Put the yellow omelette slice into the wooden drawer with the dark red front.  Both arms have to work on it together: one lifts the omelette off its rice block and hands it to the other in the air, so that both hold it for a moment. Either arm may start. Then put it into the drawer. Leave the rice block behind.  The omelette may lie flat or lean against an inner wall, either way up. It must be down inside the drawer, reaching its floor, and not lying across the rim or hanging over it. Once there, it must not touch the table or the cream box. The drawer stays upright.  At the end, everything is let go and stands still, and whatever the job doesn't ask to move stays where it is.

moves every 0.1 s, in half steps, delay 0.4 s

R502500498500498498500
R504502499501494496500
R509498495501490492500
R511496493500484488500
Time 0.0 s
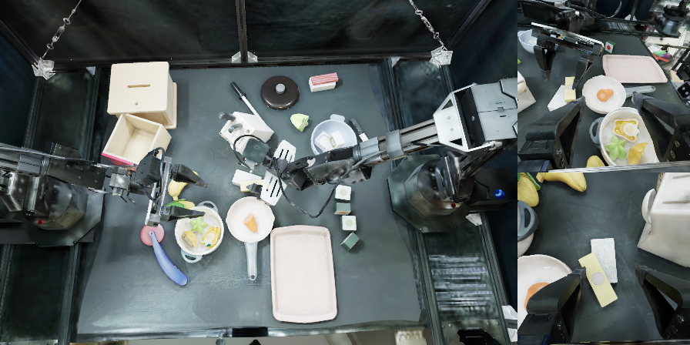C571 R496711322444579524537498593060 L471688299594532489494483402060

R515494492498482488494
R511486495495482491494
R509482495493482493493
R509482495491482495500
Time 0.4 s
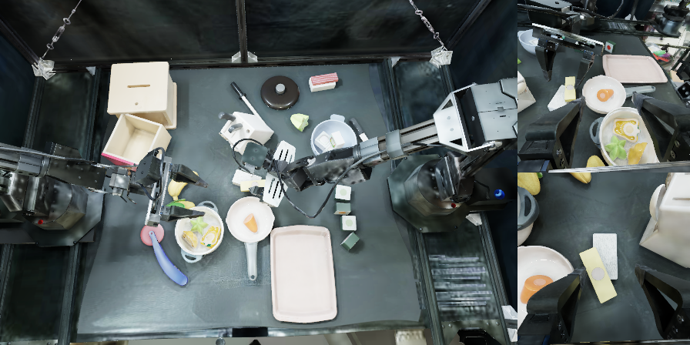C571 R497713321446582522529493596060 L471688299594532489494483402060

R507480493488482498495
R507482493488480500500
R509484493490482503500
R511486495489484505500
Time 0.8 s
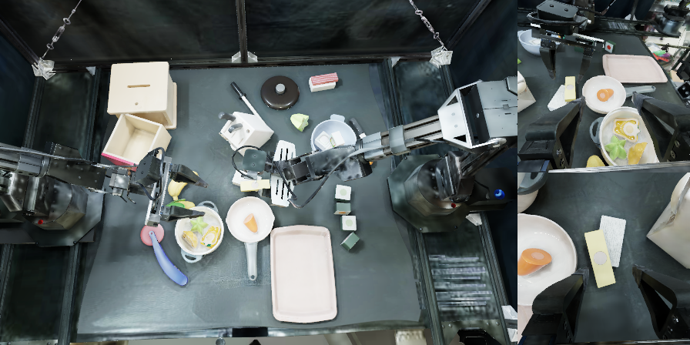C571 R502714320452587513512491599053 L471688299594532489494483402060

R507488495489490505500
R504490501491496505500
R500488502495500503500
R497488504
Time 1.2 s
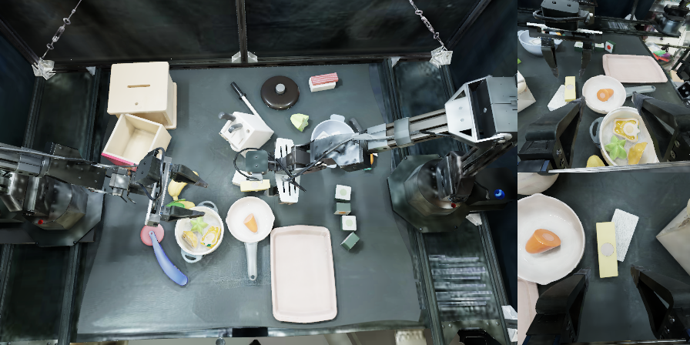C571 R504713318453588502494495600049 L471688299594532489494483402060

R497490504
R495488503497504504500
R493488505499504506500
R494488503
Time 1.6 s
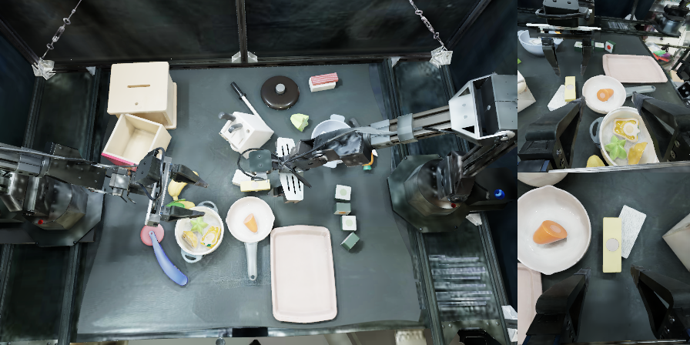C571 R505713317453588496489498599049 L471688299594532489494483402060

R495488503
R495488503
R495490503
R495490503
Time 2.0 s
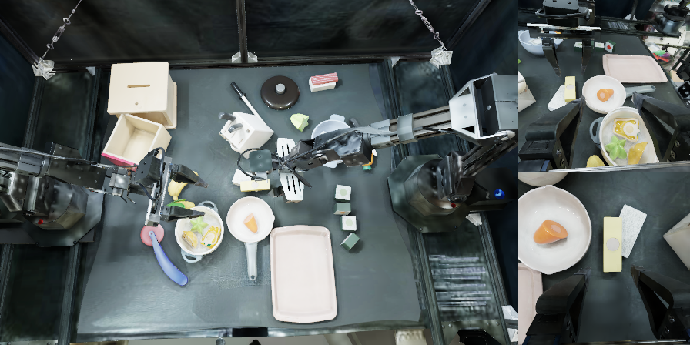C571 R505713317453588496489499599049 L471688299594532489494483402060

R494488503
R495490503
R494490503
R495490503
R494488503
R494490503
R491492505497502504493
R491498505497504504493
R488508511498506502491
R484516512500506502494
R486520510499506504500
R486516510499504504500
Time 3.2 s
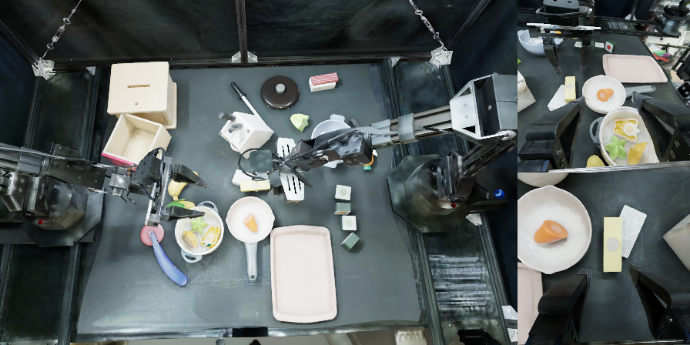C571 R505713317453588496489499599044 L471688299594532489494483402060

R491510507
R493506507
R495504505498504502473
R493498505499504504473
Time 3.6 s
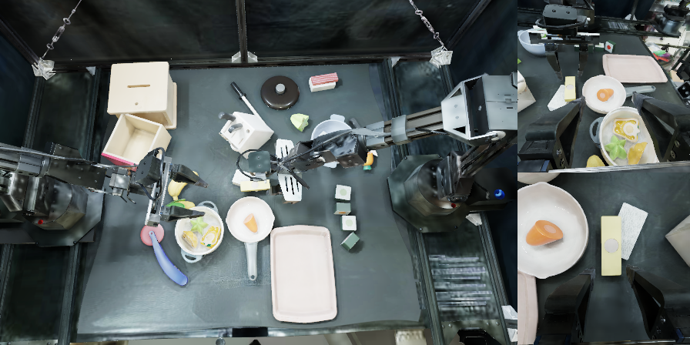C571 R504716317453588496490499599037 L471688299594532489494483402060

R495498507499504504485
R495496505500504502487
R497498506498504502487
R497498504498504502487
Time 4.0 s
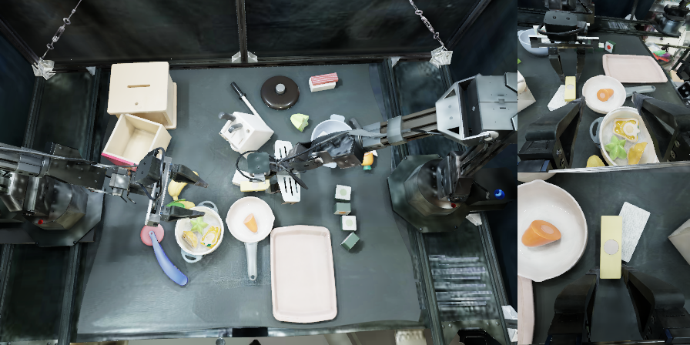C571 R504718317453588496490499599025 L471688299594532489494483402060

R497488506 L501494508506498503500
R497478506 L502488514509494507500
R495452507 L508468533518488517500
R489428507499504506490 L518450547525486524500
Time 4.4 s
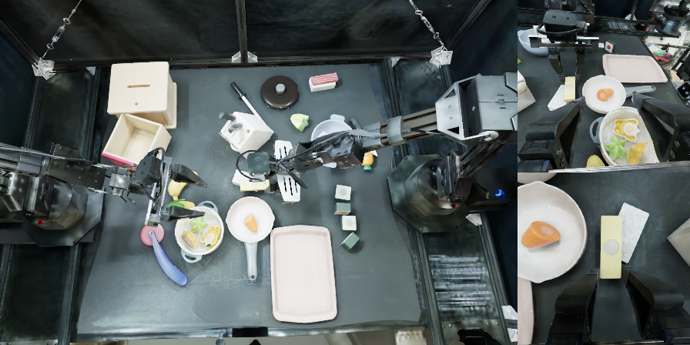C571 R504718318452588496490499599025 L471688299594532489494483402060

R466392510499504520490 L518438557521486535495
R452374514498504530490 L518434561514486542495
R437360516496504542490 L515434565508492547495
R429354517495504548490 L516434563495494548500
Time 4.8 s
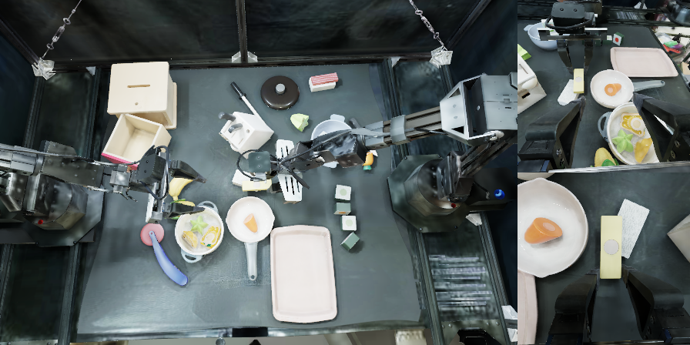C571 R505715317454589496490500600025 L470688303591542496500491400060

R438380514496504542490 L514448546491496535500
R452406514498504532490 L512458534493500523500
R468438512497504520490 L510470517497500510500
R479456509498504514490 L509478511
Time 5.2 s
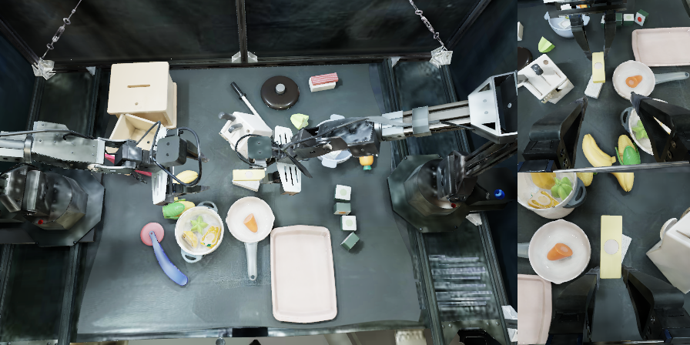C571 R499697318441581495490499599025 L472680313575566506506502400055

R485468508499504510490 L507482507
R485470508499504508490 L509482507
R487474508499504508490 L509482505
R487472506499504508490 L509480507
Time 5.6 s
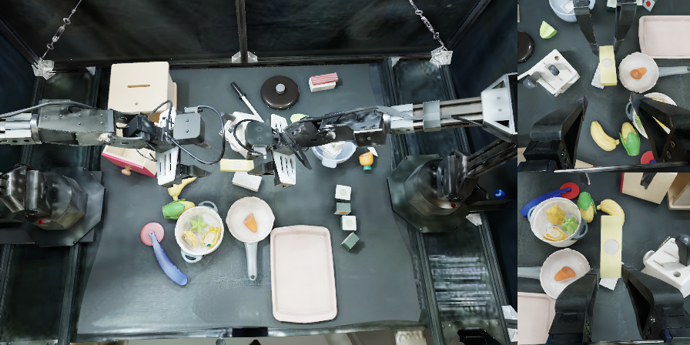C571 R493687319431572494490499600025 L473676318564577503507499400054

R487474506499504508490 L507482507
R489476507499504508490 L507482505
R487476506499504508490 L509482507
R489476505499504508490 L509482507
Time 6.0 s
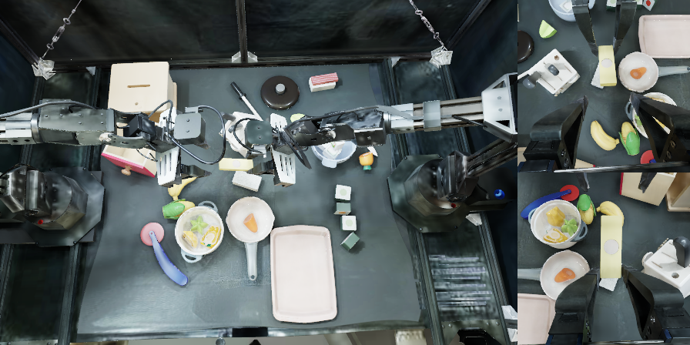C571 R493686319431572494490499600025 L473676318564577503507499400054

R489476505499504506490 L509482505
R489476507499504506490 L509480507
R489476505499502506490 L509482507
R489476505499502508490 L509480505
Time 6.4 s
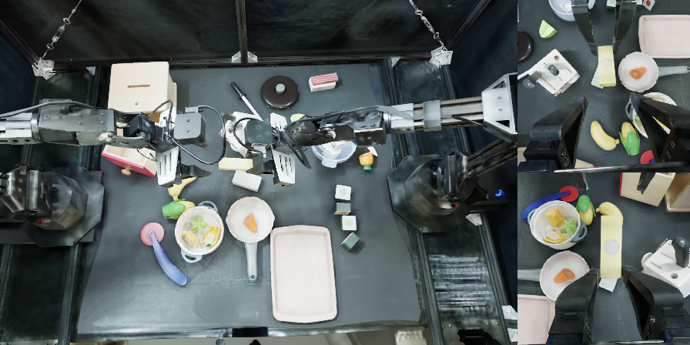C571 R493686319430572495491498600025 L473676318564577503507499400054

R487474504499502508490 L509480505
R489476505499502508490 L509480507
R489476505499502508490 L507482507
R489474505499502508490 L509480505
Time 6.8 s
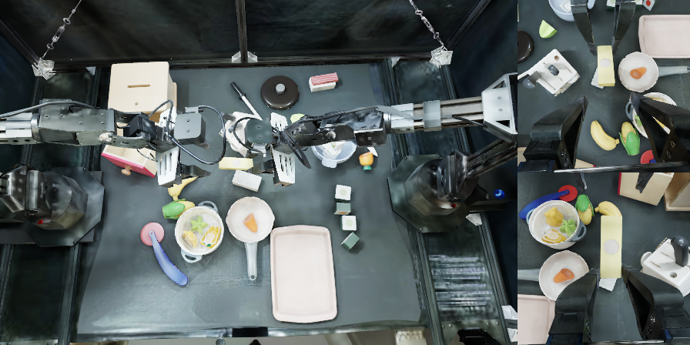C571 R493686320431572495491498600025 L473676318564577503507499400054

R489476507499504506490 L509480505
R489476507499504506490 L509480505
R489476505499504506490 L507482507
R489476505499502508490 L509480507
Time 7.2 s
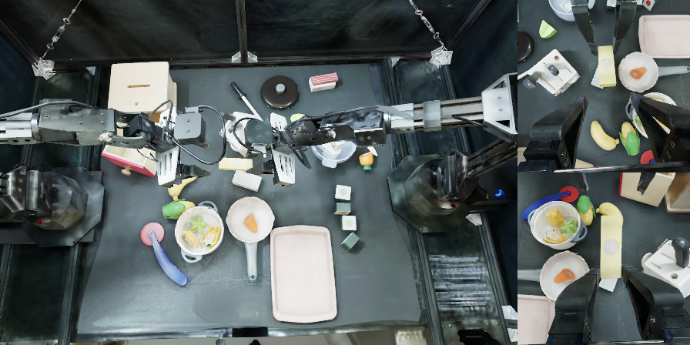C571 R493686319430572494491499600025 L473676318564577503507499400054

R487476504499502508490 L505486505
R489476505499504508490 L505486505
R487476504499504508490 L505486505
R489476505499504506490 L503488505
